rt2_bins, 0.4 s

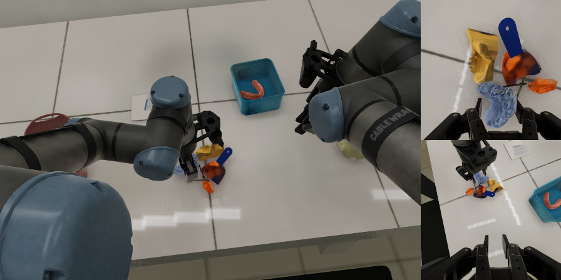R 464 -175 194, 0 39 -92, 97 -21 -8, 28. L 446 100 20, 0 0 -100, -91 -41 0, 57. Camera 8 -11 855, 53 5 -85, 3 -100 -4

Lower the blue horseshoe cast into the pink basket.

0 128 128 128 128 128 128 174 128 129 154 128 129 128 206
